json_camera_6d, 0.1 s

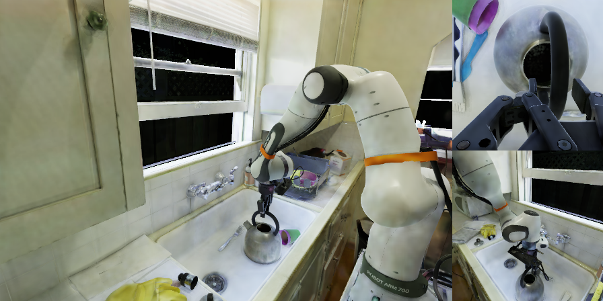R 187 304 1060, -1 96 27, -55 22 -80, 44. Camera 621, 2 -96 -28
{"arm": {"position": [0.187, 0.304, 1.060], "rotation": [0.835, 0.157, -0.527, -0.550, 0.224, -0.805], "gripper": 0.044}}

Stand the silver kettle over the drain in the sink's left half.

{"arm": {"position": [0.186, 0.303, 1.059], "rotation": [0.835, 0.170, -0.523, -0.549, 0.214, -0.808], "gripper": 0.004}}
